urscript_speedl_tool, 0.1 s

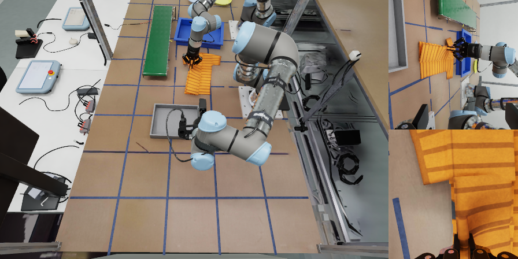R 19 963 1035, -9 100 1, 99 9 -11, 12. L 60 716 515, 0 34 94, 0 -94 34, 88. Camera 1027, 4 87 49, 100 -4 0

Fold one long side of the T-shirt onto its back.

speedl(in_tool([0.006, -0.129, -0.092, 0.15, 0.01, 0.00]), a=5) # right
rq_move(254) # right
speedl(in_tool([0.000, 0.000, 0.000, 0.00, 0.00, 0.00]), a=5) # left
rq_move(0) # left
